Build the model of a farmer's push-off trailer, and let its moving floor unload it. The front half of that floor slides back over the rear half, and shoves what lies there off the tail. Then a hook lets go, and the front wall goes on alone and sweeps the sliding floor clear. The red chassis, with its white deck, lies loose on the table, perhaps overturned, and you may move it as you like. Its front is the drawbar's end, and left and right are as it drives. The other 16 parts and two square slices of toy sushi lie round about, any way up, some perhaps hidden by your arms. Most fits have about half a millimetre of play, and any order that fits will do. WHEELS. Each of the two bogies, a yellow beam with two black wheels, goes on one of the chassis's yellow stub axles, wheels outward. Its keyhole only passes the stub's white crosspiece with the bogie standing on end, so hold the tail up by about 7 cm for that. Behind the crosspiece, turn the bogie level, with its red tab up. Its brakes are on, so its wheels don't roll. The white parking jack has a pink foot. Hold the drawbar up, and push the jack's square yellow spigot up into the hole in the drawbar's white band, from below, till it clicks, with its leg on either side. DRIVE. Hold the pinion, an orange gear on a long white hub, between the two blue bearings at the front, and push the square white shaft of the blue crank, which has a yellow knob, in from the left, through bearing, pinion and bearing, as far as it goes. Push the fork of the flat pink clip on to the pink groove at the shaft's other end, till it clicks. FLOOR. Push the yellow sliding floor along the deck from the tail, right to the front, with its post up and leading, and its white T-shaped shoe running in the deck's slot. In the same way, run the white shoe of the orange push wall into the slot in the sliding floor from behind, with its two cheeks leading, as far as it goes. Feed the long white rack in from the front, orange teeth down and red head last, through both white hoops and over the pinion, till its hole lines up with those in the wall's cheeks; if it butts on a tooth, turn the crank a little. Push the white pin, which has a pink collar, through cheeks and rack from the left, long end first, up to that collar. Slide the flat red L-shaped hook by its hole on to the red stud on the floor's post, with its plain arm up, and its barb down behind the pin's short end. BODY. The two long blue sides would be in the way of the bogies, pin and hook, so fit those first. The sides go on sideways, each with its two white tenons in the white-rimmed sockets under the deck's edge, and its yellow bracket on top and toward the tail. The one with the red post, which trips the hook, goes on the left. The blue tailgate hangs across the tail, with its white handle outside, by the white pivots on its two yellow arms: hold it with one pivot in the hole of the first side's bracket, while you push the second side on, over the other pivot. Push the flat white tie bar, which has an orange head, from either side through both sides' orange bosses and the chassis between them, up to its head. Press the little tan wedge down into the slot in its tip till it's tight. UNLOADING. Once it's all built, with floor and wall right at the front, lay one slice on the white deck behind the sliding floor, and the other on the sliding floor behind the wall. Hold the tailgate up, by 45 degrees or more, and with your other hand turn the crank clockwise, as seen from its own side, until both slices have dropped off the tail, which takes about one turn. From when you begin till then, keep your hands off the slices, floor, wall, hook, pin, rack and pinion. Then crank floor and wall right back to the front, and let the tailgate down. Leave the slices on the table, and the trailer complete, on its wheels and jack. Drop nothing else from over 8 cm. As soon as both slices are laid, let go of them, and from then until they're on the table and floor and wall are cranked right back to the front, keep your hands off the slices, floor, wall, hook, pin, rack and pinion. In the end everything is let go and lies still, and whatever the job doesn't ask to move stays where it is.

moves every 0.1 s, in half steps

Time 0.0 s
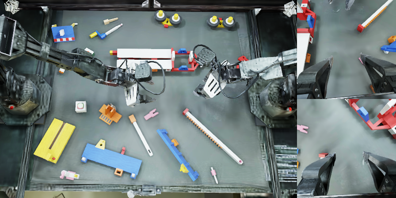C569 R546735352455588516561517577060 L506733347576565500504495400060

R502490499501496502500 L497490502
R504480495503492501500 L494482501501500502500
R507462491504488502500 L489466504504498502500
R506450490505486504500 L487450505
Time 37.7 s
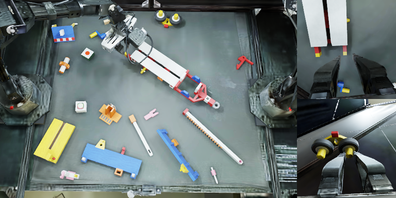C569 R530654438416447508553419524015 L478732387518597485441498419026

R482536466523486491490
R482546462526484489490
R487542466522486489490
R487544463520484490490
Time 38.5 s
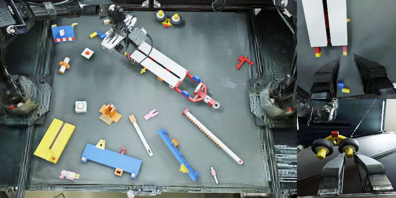C569 R524675424410464477536407507015 L478732387518597485441498419026

R496556465521482492490
R500558465519480493490
R504562463519478493490
R506562464519480493490
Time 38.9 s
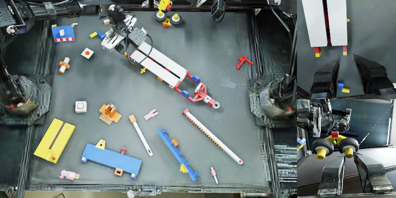C569 R523687417412473462530404499015 L478732387518597485441498419026

R507564465519480493490
R510564466518478491490
R512560470515480494490
R511550475513482495490
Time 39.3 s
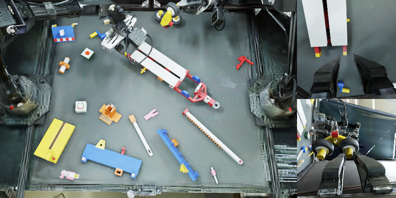C569 R524700411416483448525404491015 L478732387518597485441498419026

R508542479510486497490
R507532484508490498490
R506524490506492499490
R506512494504494500490
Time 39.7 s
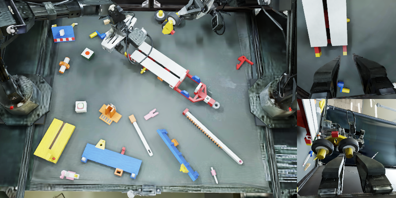C569 R525707408419489442523403487015 L478732387518597485441498419026

R504508495503496501490
R504506495503496501490
R504506495
R505506497502496499490
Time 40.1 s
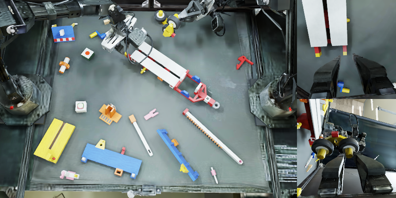C569 R526709407420491440522404485015 L478732387518597485441498419026

R505506497
R505506497503496501490
R503504498
hold
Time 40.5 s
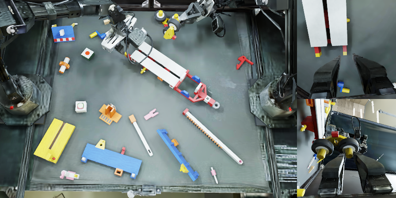C569 R526712406421493439521404484015 L478732387518597485441498419026

R501492502
R501490502
R501490502
R501492502
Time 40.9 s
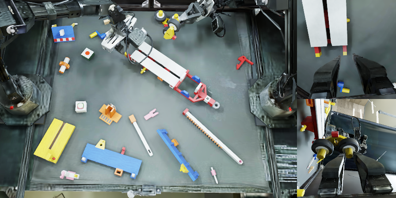C569 R526711406422492438522404484015 L478732387518597485441498419026

R501494502
R500494500
R500494500
hold
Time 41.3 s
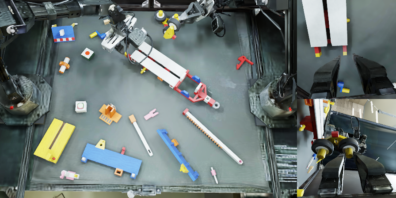C569 R526711406422492439522404485015 L478732387518597485441498419026

hold
L500506500
L504510500502500499500
L504514502
L503518501503500501500
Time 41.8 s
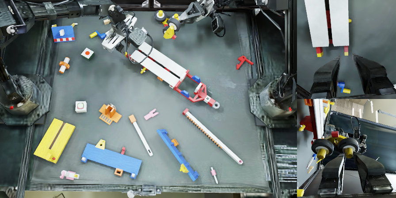C569 R526711406422492439522404485015 L479732388519597486442500419026

L503522501
L501526497503502501500
L501528495
L500528496
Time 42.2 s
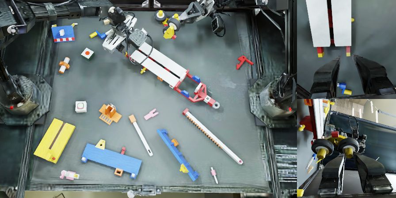C569 R526711406422492439522404485015 L479734389521597488442502418026

L500526493
L500528493
L501530490
L501526490
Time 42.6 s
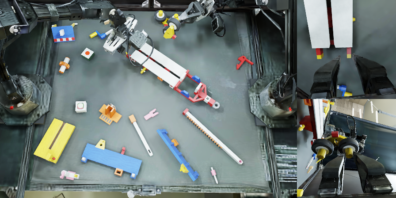C569 R526711406422492438522404485015 L480736389521597488442502418026

L503528489
L503528489
L503526489
L501522490
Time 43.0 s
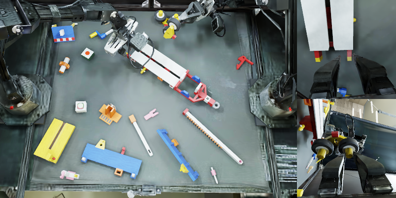C569 R526711406422492438522404485015 L480739389521597488442502418026

L499516491
L499516491
L498516489
L498514489
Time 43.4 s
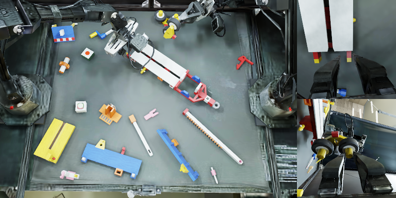C569 R526711406422492438522404485015 L480740388520597488442502418026

L500510493
L499506498
L499504498
hold
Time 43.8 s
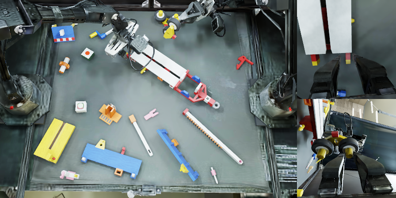C569 R526711406422492438522404485015 L480741388519597487441501419026

hold
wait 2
L500500500500500500474
L500498500500500500474
L499498503500500500487
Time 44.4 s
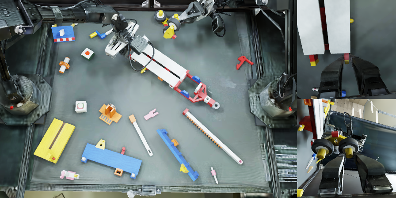C569 R526711406422492438522404485015 L480741387519597487441501419010

L501500502500500500490
L499498503500500500490
L500498500500500500490
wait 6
L502482499503500505490
L506462499505500509490
L509446499508498509490
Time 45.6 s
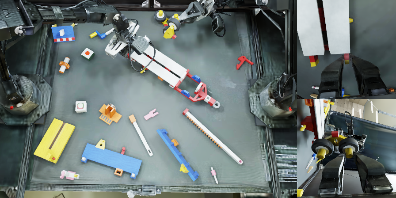C569 R526711406422492438522404485015 L480739387514598488441498419010

L513438499511500510490
L516432500512500509490
L518428499512500509490
L519426496511502507490
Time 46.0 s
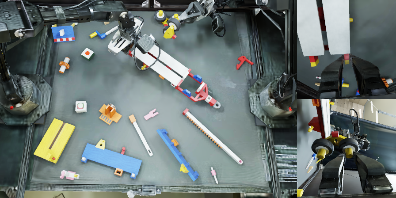C569 R526711406422492438522404485015 L481731386505600493442497419010

L519428496511502507490
L522428494511502507490
L524430493510500508490
L518452494506500506490
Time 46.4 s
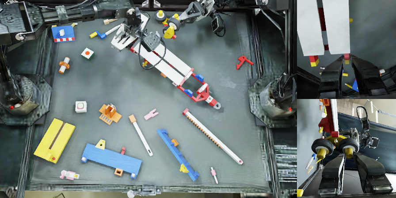C569 R526711406422492438522404485015 L483722385498600498441497419010

L513472499
L508484502
L510488501
L510488501
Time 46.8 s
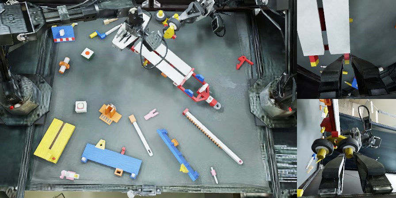C569 R526711406422492438522404485015 L483719385496600499441497419010

L508488502
L507490500
L507492500
L504494500
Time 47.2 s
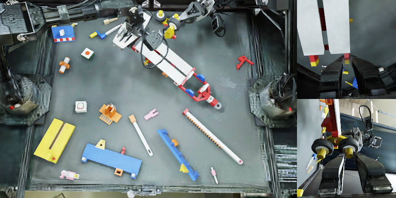C569 R526711406422492438522404485015 L484719385497600499441498419010

L502496499
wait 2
R498512504
R495520508
R493532509
R490538511
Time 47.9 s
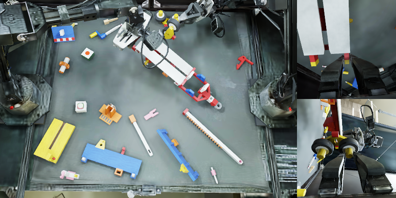C569 R526713407421491439522404485015 L484718385498600499441498419010

R490538511
R491530505
R491522501
R488520496
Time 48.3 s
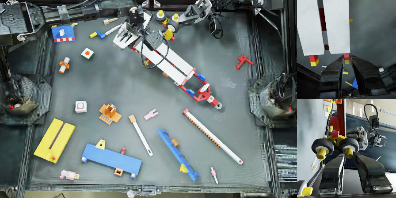C569 R525716408421492439522404485015 L484718385498600499441498419010

R486520492
R488522491
R489522493
R489522493
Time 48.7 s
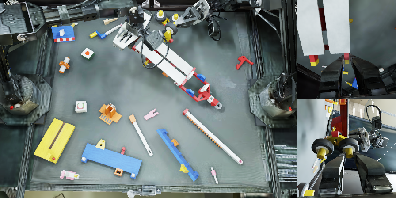C569 R524718407421492439522404484015 L484718385498600499441498419010

R491516493
R494514494
R495512496
R496510498
R495512496
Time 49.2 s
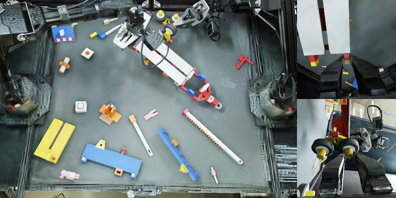C569 R523719406421492439522404484015 L484718385498600499441498419010

R495512496
R498508497
R500504500
hold
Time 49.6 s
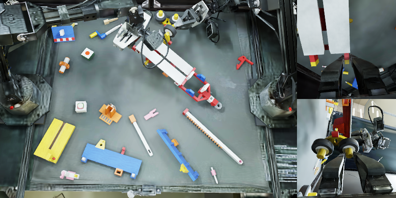C569 R523720406422492438522404485015 L484718385498600499441498419010

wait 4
R496504498498500501490
R494508494498498504490
R494508494
R492502491
